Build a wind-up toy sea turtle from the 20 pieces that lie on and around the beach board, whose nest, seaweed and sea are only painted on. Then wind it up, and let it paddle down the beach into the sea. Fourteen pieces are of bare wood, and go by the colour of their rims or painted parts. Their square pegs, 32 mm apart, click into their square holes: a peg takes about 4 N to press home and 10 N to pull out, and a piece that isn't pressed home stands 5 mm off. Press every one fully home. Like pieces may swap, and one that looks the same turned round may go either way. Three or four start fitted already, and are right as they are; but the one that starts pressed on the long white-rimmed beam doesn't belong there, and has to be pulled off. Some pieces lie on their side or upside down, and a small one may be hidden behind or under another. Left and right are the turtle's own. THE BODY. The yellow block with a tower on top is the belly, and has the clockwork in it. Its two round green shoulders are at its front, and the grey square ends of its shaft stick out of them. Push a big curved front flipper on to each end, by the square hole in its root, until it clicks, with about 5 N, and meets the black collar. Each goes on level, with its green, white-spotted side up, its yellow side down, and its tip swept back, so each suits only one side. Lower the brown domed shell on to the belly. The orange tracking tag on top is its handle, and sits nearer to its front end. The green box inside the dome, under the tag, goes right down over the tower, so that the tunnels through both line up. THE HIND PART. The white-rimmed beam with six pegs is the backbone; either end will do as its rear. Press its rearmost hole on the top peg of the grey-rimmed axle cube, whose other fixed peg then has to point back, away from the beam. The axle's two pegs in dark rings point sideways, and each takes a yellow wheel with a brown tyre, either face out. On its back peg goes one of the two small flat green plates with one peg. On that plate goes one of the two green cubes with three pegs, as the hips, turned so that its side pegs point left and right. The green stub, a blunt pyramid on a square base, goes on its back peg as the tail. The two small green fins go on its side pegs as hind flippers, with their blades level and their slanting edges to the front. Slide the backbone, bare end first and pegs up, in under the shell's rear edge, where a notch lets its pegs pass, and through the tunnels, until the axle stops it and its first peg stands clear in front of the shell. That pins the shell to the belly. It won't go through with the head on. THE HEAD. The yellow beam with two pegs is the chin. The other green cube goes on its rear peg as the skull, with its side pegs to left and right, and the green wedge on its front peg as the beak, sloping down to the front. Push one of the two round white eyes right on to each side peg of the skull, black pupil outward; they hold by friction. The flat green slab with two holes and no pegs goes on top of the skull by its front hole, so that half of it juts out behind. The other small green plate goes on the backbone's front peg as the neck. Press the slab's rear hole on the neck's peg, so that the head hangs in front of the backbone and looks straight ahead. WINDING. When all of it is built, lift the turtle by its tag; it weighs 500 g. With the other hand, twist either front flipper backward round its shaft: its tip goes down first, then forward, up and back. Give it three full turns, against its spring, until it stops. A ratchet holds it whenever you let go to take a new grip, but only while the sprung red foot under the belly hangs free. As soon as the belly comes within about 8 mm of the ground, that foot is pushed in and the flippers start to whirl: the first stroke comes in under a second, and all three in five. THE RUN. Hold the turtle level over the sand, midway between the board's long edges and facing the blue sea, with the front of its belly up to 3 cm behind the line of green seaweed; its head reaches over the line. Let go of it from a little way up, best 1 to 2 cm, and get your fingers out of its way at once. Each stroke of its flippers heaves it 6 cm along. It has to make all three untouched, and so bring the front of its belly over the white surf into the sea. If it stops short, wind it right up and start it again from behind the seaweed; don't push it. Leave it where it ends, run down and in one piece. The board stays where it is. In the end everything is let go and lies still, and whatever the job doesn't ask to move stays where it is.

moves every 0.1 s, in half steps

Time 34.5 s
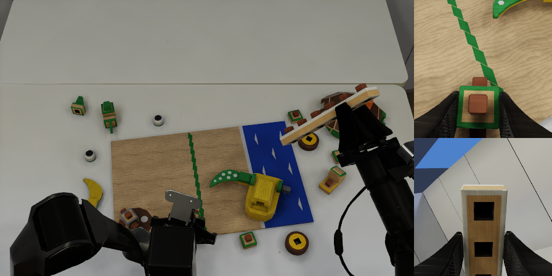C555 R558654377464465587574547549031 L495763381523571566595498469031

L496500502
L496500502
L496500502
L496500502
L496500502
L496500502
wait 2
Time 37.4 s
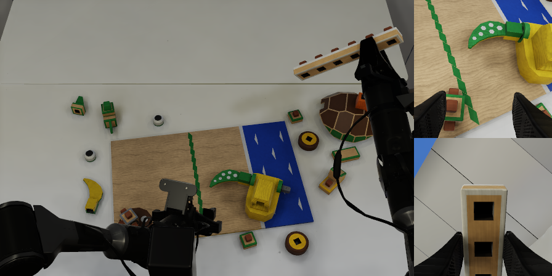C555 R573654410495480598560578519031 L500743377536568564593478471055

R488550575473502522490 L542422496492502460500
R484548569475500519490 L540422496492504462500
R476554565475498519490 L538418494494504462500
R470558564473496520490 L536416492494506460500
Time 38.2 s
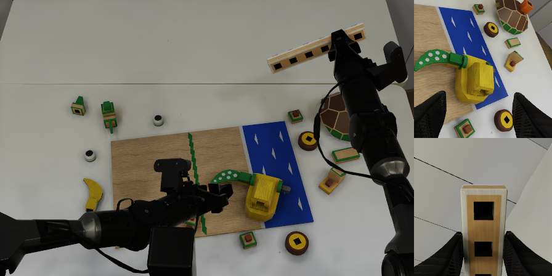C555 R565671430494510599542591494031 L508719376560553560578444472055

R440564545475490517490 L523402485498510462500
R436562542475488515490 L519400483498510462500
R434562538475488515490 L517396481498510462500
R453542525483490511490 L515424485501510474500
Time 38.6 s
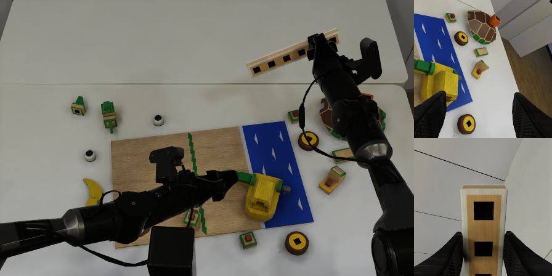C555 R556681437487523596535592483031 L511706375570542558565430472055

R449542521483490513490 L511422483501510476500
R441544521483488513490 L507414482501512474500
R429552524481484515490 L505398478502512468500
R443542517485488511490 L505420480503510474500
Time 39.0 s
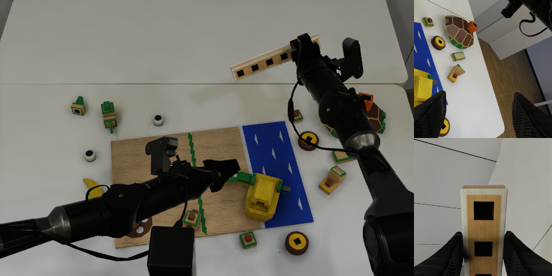C555 R548688440479531593530592476031 L511694373577533555555422470055

R441542513485486511490 L495430488503508478500
R435544512483486511490 L486434497503508478500
R423548512481482513490 L480428501503508476500
R440538507484488509490 L486442497503506482500
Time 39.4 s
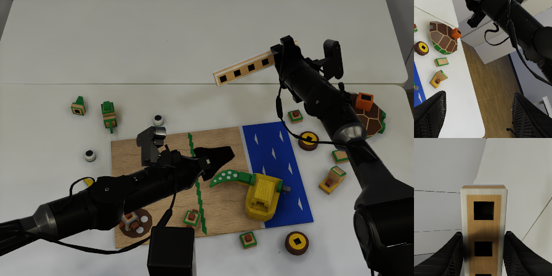C555 R538694442470538588526591469031 L509686374580525555546417470055

R438538505487486511490 L474466509499502486500
R430540504485484513490 L457486524495498488500
R418544505483480513490 L444498535491494488500
R436536502487486511490 L461502520493498490500
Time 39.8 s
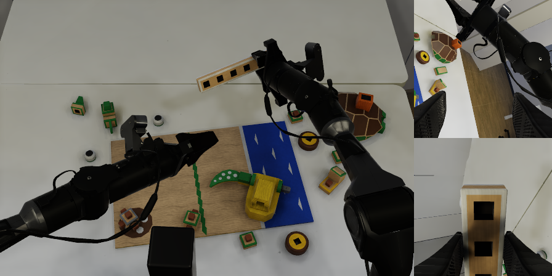C555 R529700443461543582523590464031 L501684380578522558543413475055

R434534498487484511490 L459502518493496490500
R426534496487484513490 L447502521491496490500
R416538495483480515490 L436504530489492489500
R436532494487484511490 L455502517491496490500
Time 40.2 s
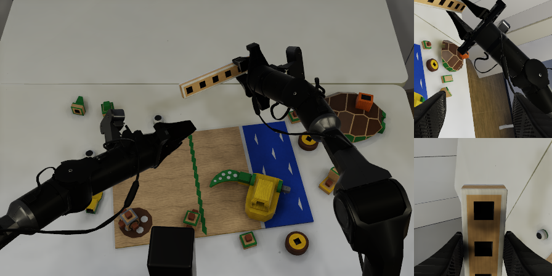C555 R518706443452546575520589459031 L492686387575522562540410483055

R431530490487482511490 L455506511492498492500
R423530486487482513490 L444510509488496493500
R413532485485478515490 L431514514485492491500
R433526486489484511490 L452510505490496495500
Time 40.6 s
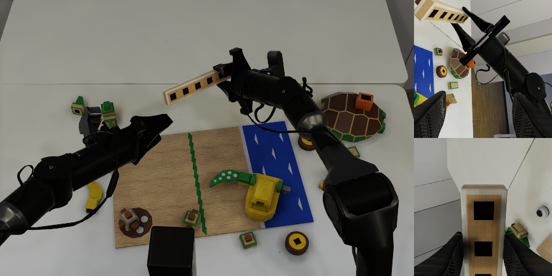C555 R507710442442547566519587454031 L481688391571524566538408493055

R431526482489482513490 L452512499488496495500
R423526480489480515490 L444516497484494493500
R413528477487476517490 L430522498479492491500
R435522482491482513490 L454516495486496493500
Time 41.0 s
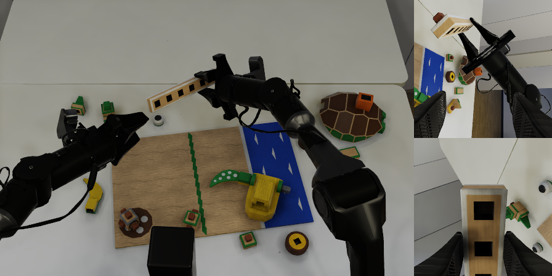C555 R497714440432546557517586451031 L470691393567527569534406504055

R430520474489480513490 L457520486486496493500
R422518470489478517490 L449524483482494493500
R412518467487476519490 L435528484477490491500
R410520463487474521490 L435532480475488489500
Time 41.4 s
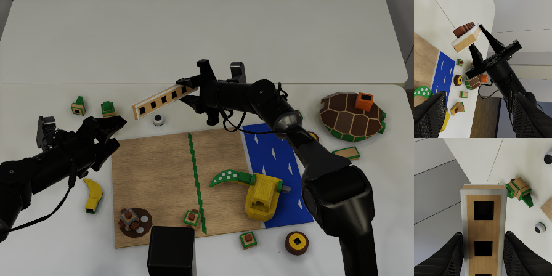C555 R486717437423543548515584448031 L459695393563532571529406517055

R405518457487472523490 L440534473475488489500
R411514457489472521490 L446532471475488489500
R413512453489472523490 L456534474471492486500
R413508451489472525490 L463536480469494482500
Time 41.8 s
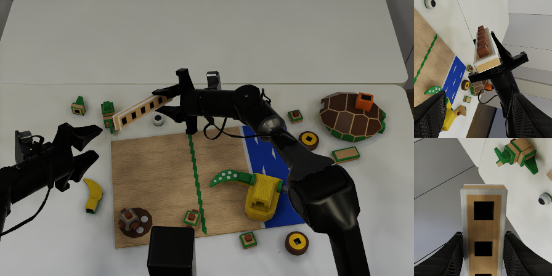C555 R473719431413536534513583446031 L448701391558538572520408532055

R427506456491476523490 L477530483473498483500
R442502463493482518490 L492518504477506475500
R452500469495484514490 L503504524476512467500
R469498478497490510490 L510496537478516461500
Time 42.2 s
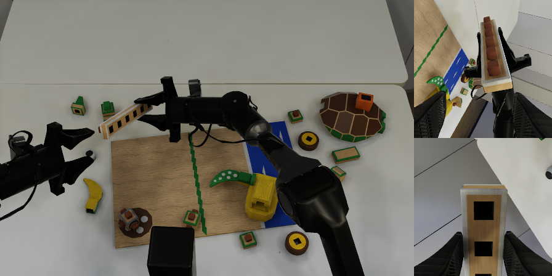C555 R464720427407529525511582444031 L445705392564540566508412546055

R481498483496494506490 L508494542480516459500
R489500489496496504490 L508492528486512469500
R491502488 L511492521491510474500
R491502488 L515492519495510478500
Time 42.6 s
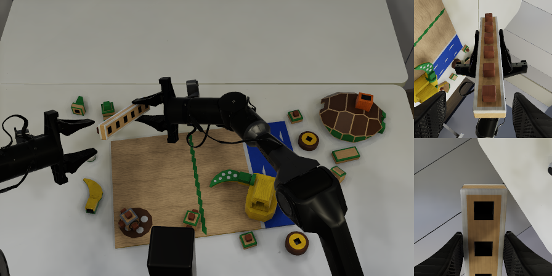C555 R463720426407527524510582444031 L446706398572536559497416554055

R491500490 L515494519495510480500
R491502488 L515492513497510484500
R493502490 L515492509499508490500
R494502492498498500490 L515492509502506494500
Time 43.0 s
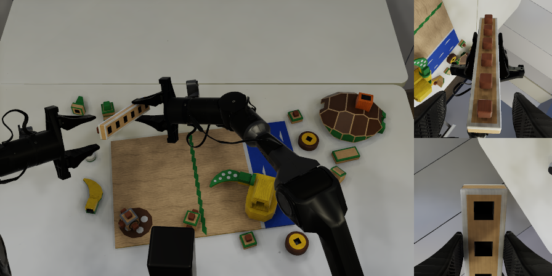C555 R463720426407527524510582444031 L446707402575533557492419558055

R496502492 L515494509504504496500
R496502492 L510492507504502496500
R496502492 L508492504
R496502492 L506490502
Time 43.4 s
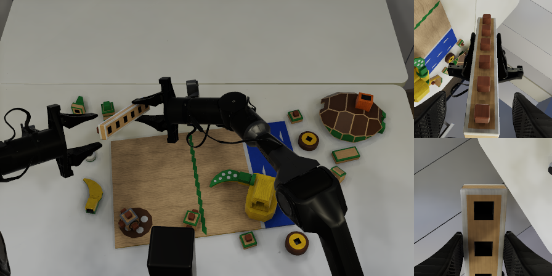C555 R463720426407527524510582444031 L447707403576532557491418557055

R496502492 L506492500
R496502492 L508492496
R496502492 L510492491502506498500
R498502494 L510492491502506498500
R498500496 L510492491502506498500
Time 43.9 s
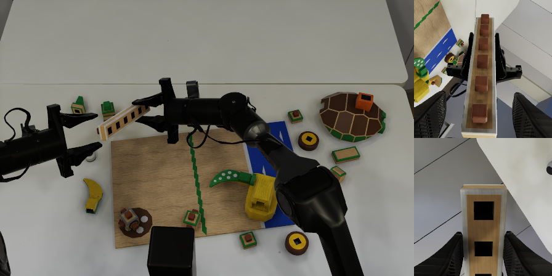C555 R463720426407528524510582444031 L447707403576532557491418557055

L510492491502506498500
L510492491
L510492491
L510492491
L508494494
L506494496
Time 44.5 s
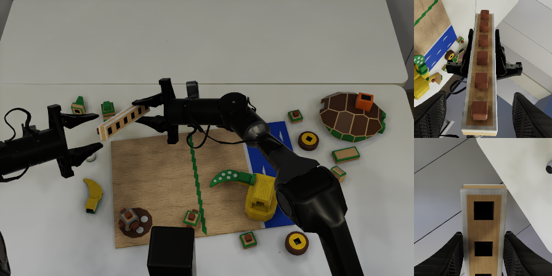C555 R463720426407528523510582443031 L448707402577531556491418557055

L504496496
L504496498
L504498498
L502498498
hold
L502498498
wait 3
L517504515502498500500
L528508528
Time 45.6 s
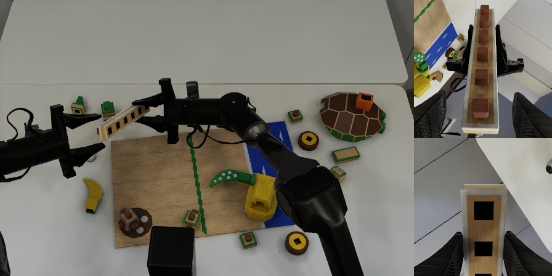C555 R463720426407528523510582443031 L450707402578530555492418556055

L528512536502496498500
L522514539500494498500
L518512533500494498500
L516508527500494500500
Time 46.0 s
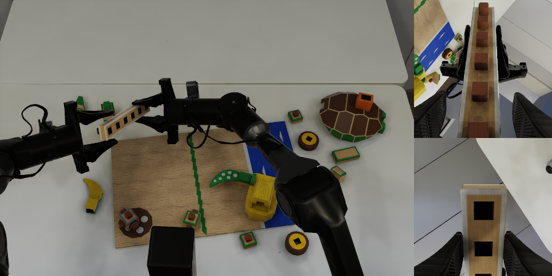C555 R463720426407528523510582443031 L455709406578529555491418556055

L511508523
L505506520
L503506520
L505506520
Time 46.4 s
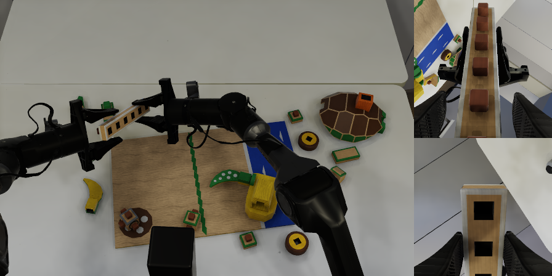C555 R463720426407528523510582443031 L457710408578530556491418556055

L505504518
L501504516
L497502512
L496502508
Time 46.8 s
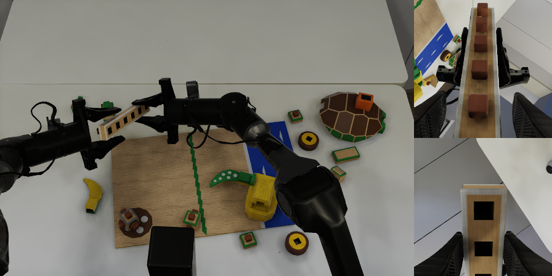C555 R463720426407528523510582443031 L458710409578530556491418556055

L498502502498498500500
L498502502498498500460
L498502504498498500460
L498502504498498500460
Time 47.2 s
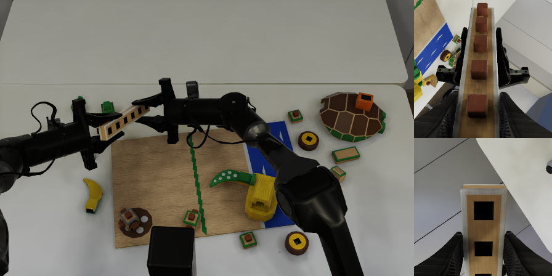C555 R463720426407528523510582444031 L458710409578530556491418556032

L498502504498498500469
L498502504498498500469
L498502504498498500469
L498502504
L498502504
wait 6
R500500500500500500525
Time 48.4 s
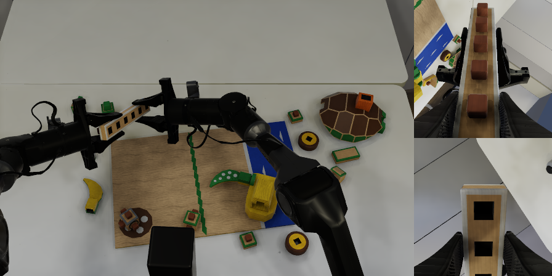C555 R463720426407528523510582443033 L458710409578530556491418556032

R500500500500500500525
R500500500500500500520
R500500500 L502496496
L504494494
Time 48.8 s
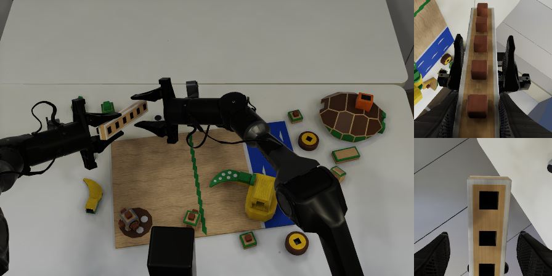C555 R463720426407527523510582443054 L457711410576531557490419557032

L504494496
L504494496
R512496497 L504494494
R522488497 L504494496
R538478492502500498500 L504494496
R554470493502500496500 L504494494
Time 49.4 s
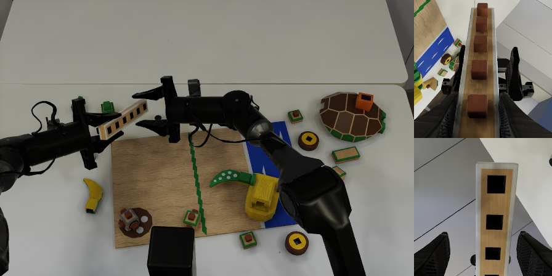C555 R465716424406527523510582444054 L457711410576531557490419557032

R572470500506504492500 L509502483502506504490
R584474505507508488500 L514510471501512510490
R584482505509508485500 L516516463499514516490
R587490507509510483500 L517522453499516520490
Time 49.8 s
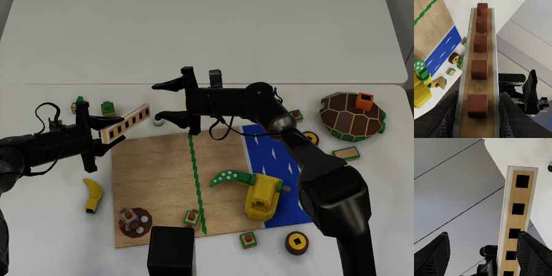C555 R477709424409530528511584447054 L459713407577535553498418558032

R589494509511514481500 L517526449499518522490
R593496511513516479500 L517528447499520522490
R575502514511514481500 L514522457499516518490
R577502510511514481500 L510522457499516520490
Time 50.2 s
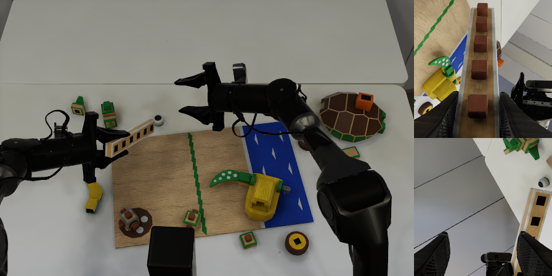C555 R489705424413535534515586451054 L461716401577544546512419558032

R582504503509514481500 L507524454499516522490
R594502501511514479500 L505528450499518524490
R574502504509512483500 L504522460499514518490
R574504500509512481500 L502522460499514518490
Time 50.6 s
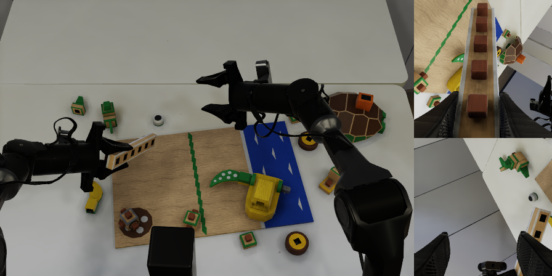C555 R501702423418539541519587454054 L461720395575553539526422556032

R580508492509512479500 L500524458501514522490
R594508489509514477500 L497528452501516526490
R574508494507512482500 L496522462501512520490
R574510492507512482500 L494522464501512520490
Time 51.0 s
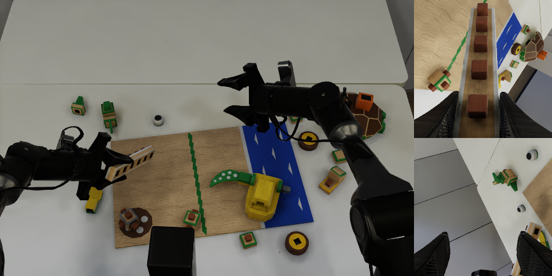C555 R512701420423544547524587457054 L461723389571562534540425553032

R579512484507512480500 L492524464501514522490
R591512479509514477500 L490526459503516526490
R573512486507512482500 L490522467503512520490
R573514482507512480500 L486522469503512520490
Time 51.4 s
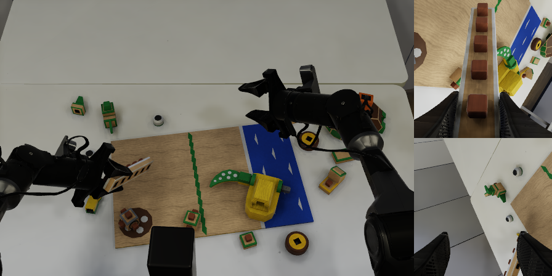C555 R523700416430548552529586459054 L460726385566569530552430548032

R577516476507512478500 L484522469503512522490
R588518469507514476500 L482524465503514526490
R569516480507512480500 L486518473503510522490
R569520476505512480500 L489524481505510522490
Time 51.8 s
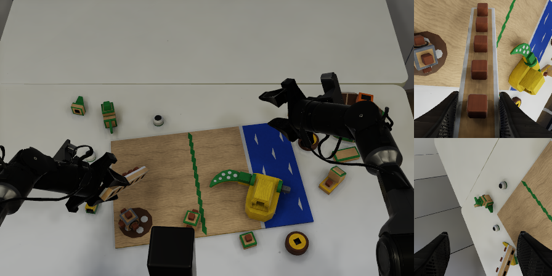C555 R534700411437553557535585460054 L458729381559576527563436543032

R574522470505512478500 L491528486509510522490
R584524461507514476500 L489534489511512523490
R567520472505512480500 L491526490509510520490
R564524468505512480500 L498530498513512519490
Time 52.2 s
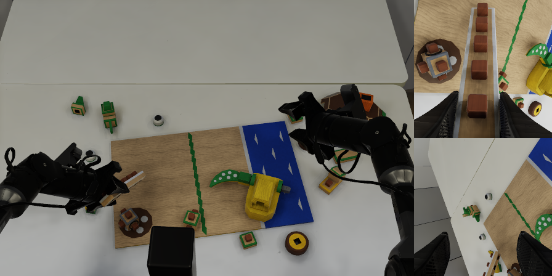C555 R544701404446556562541582461054 L457734380552581528572441536031

R570528462505512478500 L506536504515514521490
R580530453505514474500 L508546508517514523490
R562526466503510478500 L504538506513512517490
R560528465503510478500 L506534506515512517490
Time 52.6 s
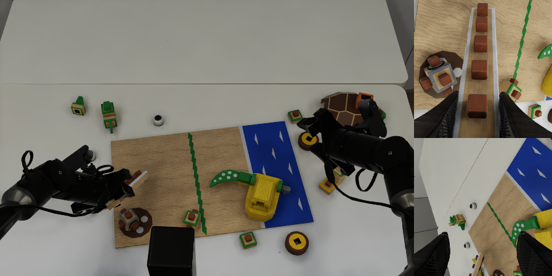C555 R553703397455560566547579460054 L459739381546583531580446526031

R564532456503512478500 L510532507519514519490
R569536448503514474500 L515534509521516521490
R562534456501512476500 L521536511527520523490
R552530465501510480500 L527536511531524524490
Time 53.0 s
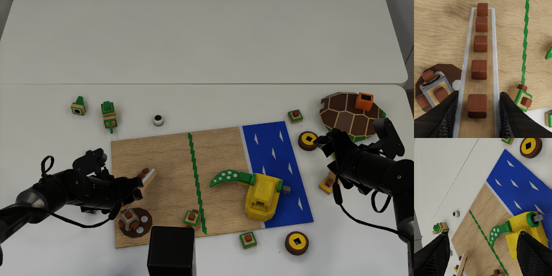C555 R561707388465563569553574459054 L463744383541583537587452512031

R537522480501508486500 L535530508535528522490
R524516493499506490500 L538524506537530520490
R516514501500504494500 L544518504539532518490
R514512503500504494500 L548512499539532516490
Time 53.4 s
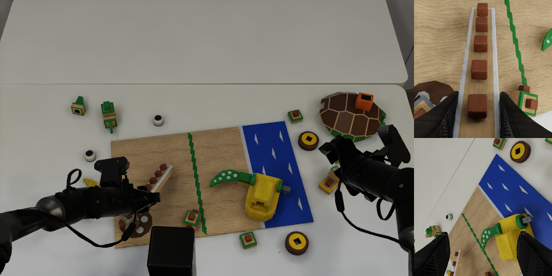C555 R563708386468564570555573458054 L471747384540579547591461487031

R510510503498502498500 L550506495541532512490
R508510506 L553502489539532510490
R508510504 L557498483538534506490
R506510504 L561494479538534504490
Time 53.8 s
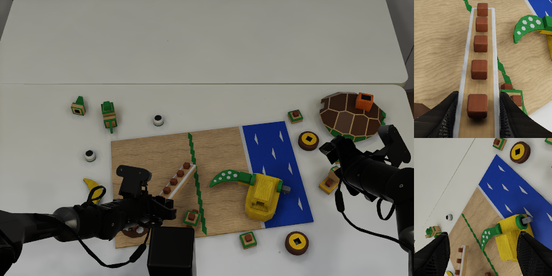C555 R563708386468564570555573458054 L481748382546570554588471463031

R506510504 L559490475538534500490
R506510504 L557486475538534500490
R506510504 L524486501538528502490
R506510504 L496484528540522502490
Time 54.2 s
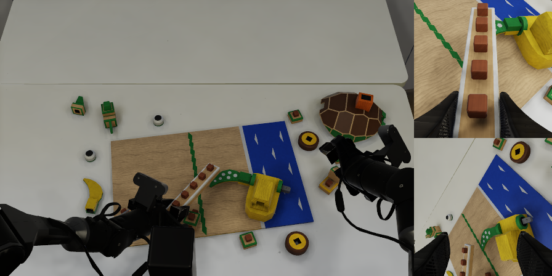C555 R563708386468564570554573458054 L488746380556559558580480444031

R506510504 L463488546536520506490
R506510504 L445492551532520506490
R506508504 L452496535522516505490
R506506504 L451504519516520505490
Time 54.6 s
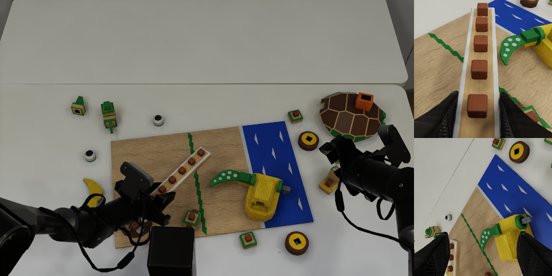C555 R563708386468564570554572458054 L480745389559551562575494434031

R506506502 L442510509514522507490
R506506502 L458510502508518506490
R506506502 L465516488504520504490
R506506502 L467520480500520502490
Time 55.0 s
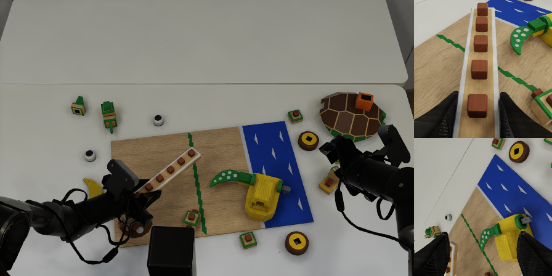C555 R563708386468565569554572458054 L472747391563550559569500427031

R506506502 L465524478500518500490
R506506502 L479526475498516500490
R506504502 L487526479498512498490
R504504502 L493522482500508498490
